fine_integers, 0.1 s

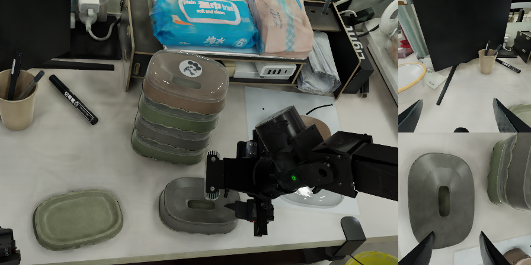R 316 -94 68, 38 28 -88, 93 -11 36, 52. L 244 328 142, 98 12 -13, 12 -99 -4, 88. Camera -105 192 772, 59 -27 -76, -17 -96 21
31605,-9365,6844,21795,20525,7434,5248,24367,32837,14243,-22764,-972,-19996,8780

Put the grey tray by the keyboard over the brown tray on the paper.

32155,-8252,6999,21435,20044,7682,5124,24368,32831,14263,-22761,-971,-20004,8780
